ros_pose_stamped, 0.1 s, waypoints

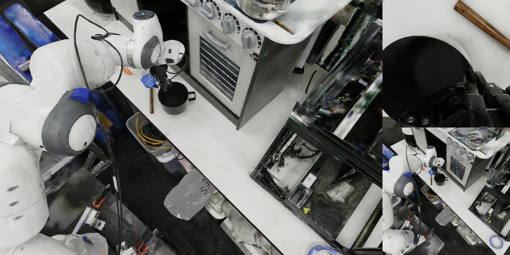R 636 215 -9, -4 -10 -99, 17 98 -11, 9. Camera 262 -277 848, 32 30 -90, 64 -77 -3
pose: {position: {x: 0.6357, y: 0.2154, z: -0.0090}, orientation: {x: -0.085, y: -0.995, z: 0.053, w: 0.017}}
gripper: {position: 0.0087}

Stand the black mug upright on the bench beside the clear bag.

pose: {position: {x: 0.6430, y: 0.2162, z: -0.0044}, orientation: {x: -0.085, y: -0.995, z: 0.048, w: 0.005}}
gripper: {position: 0.0002}
